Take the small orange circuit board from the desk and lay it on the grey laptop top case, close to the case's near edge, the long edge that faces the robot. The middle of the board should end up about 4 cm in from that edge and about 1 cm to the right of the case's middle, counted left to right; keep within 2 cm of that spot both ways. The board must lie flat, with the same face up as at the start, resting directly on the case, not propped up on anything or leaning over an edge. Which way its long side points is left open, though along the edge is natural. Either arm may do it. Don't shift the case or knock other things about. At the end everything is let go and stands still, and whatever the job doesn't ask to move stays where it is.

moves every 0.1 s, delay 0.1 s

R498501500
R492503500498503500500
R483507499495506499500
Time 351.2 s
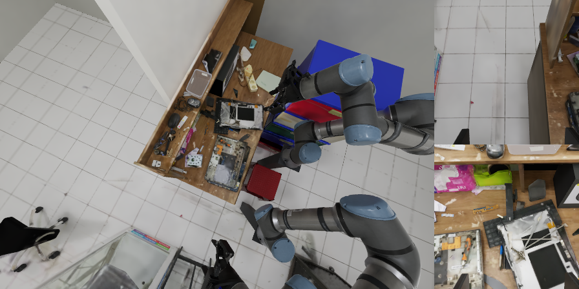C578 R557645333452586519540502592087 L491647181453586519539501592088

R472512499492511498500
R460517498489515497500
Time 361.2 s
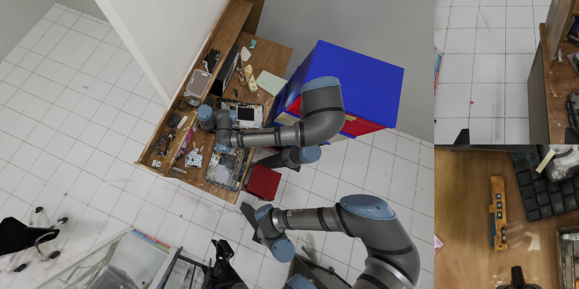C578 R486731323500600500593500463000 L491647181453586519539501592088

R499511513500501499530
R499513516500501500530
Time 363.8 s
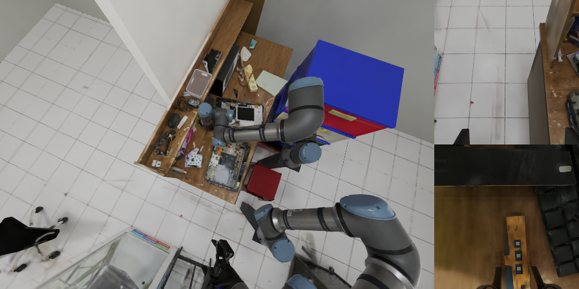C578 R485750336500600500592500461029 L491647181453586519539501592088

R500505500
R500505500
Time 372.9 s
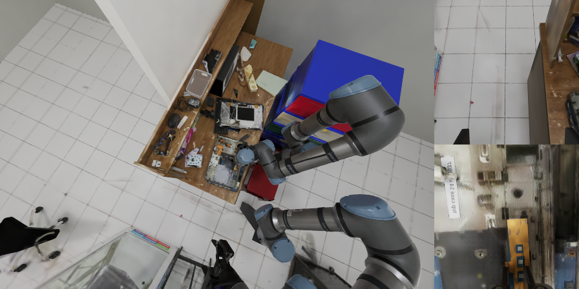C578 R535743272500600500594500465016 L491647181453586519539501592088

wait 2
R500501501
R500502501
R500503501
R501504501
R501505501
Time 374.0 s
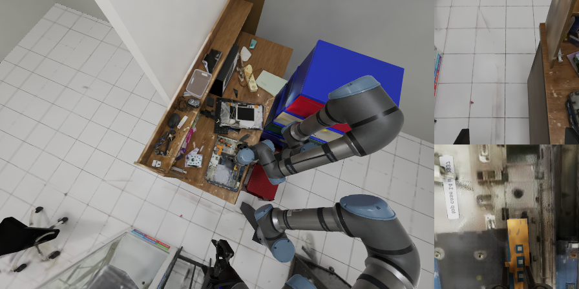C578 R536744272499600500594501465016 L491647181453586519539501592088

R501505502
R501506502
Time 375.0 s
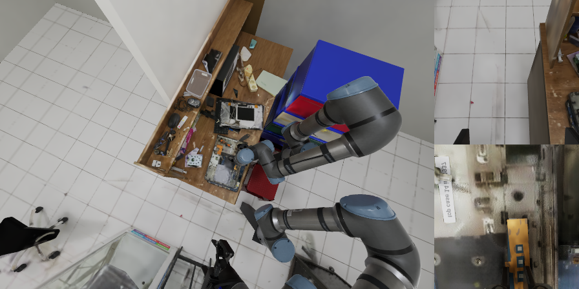C578 R536746273500600500594500465016 L491647181453586519539501592088

R500500500500499499526
R500499500500499500526
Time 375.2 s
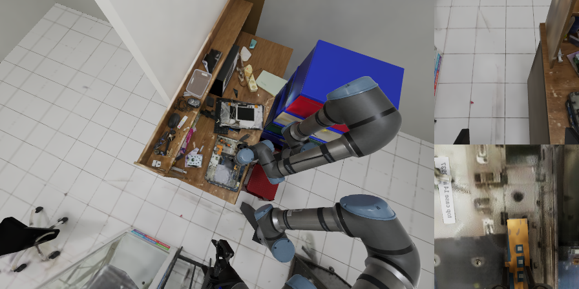C578 R536747273500600500594500465016 L491647181453586519539501592088

R500498499500500500526
R500489499500500500522
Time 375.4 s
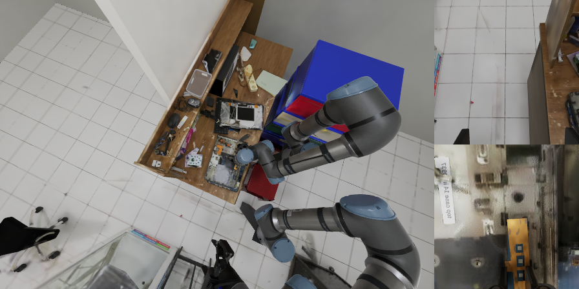C578 R536747273500600500594500465028 L491647181453586519539501592088

R500480499500500500505
R499458499
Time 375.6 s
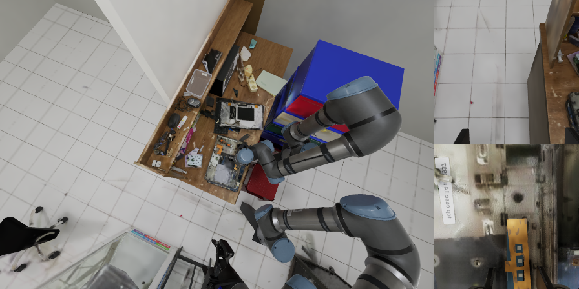C578 R536746273500600500594500465042 L491647181453586519539501592088

R499439499
R499426499
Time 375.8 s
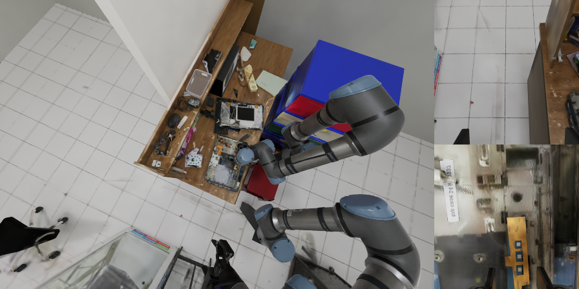C578 R536744273500600500594500465042 L491647181453586519539501592088

R500419500
R501437500
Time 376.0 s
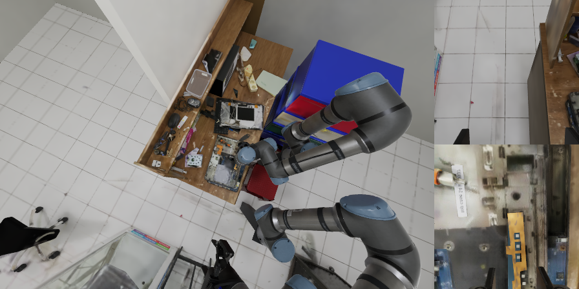C578 R536734273500600500594500465042 L491647181453586519539501592088

R501456500
R501475500
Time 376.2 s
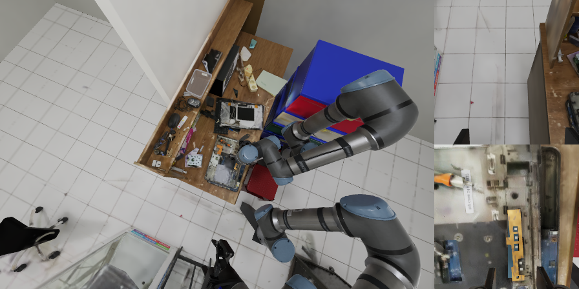C578 R536725273500600500594500465042 L491647181453586519539501592088

R501487500
R500494500
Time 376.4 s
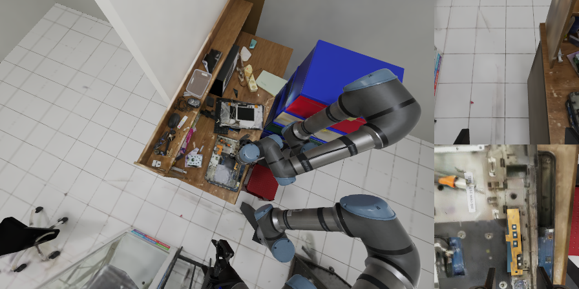C578 R536721273500600500594500465042 L491647181453586519539501592088

R500497500
hold
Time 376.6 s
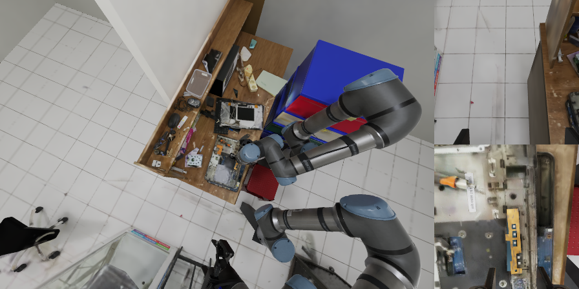C578 R536720273500600500594500465042 L491647181453586519539501592088

hold
hold
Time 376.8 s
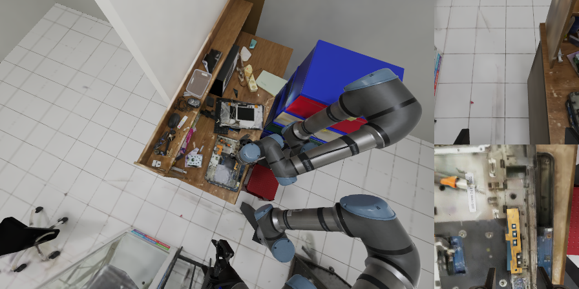C578 R536720273500600500594500465042 L491647181453586519539501592088

hold
hold
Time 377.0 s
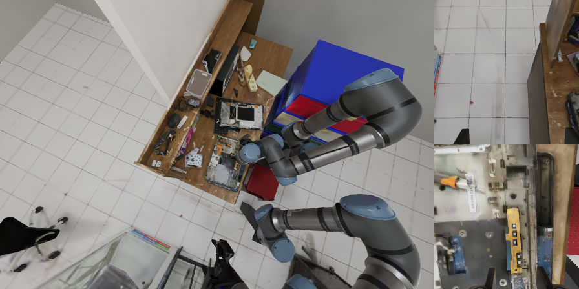C578 R536720273500600500594500465042 L491647181453586519539501592088

hold
hold
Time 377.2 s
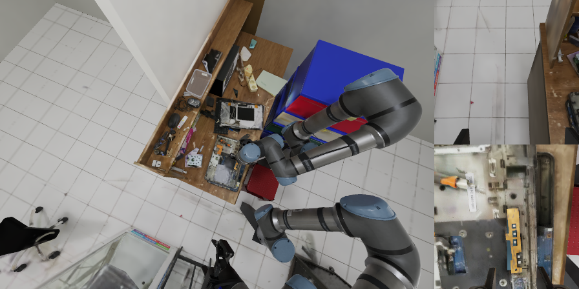C578 R536720273500600500594500465042 L491647181453586519539501592088

hold
hold
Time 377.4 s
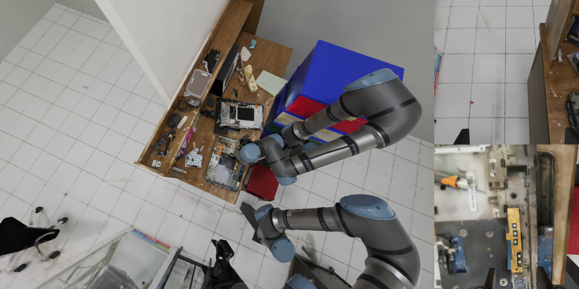C578 R536720273500600500594500465042 L491647181453586519539501592088

hold
hold
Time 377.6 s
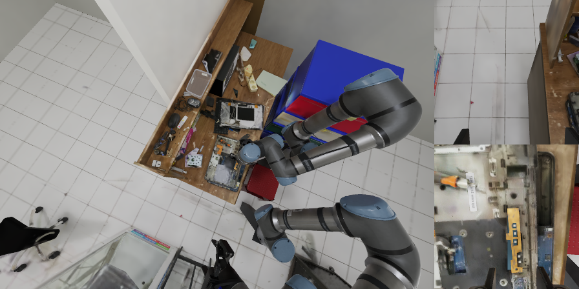C578 R536720273500600500594500466042 L491647181453586519539501592088

hold
hold
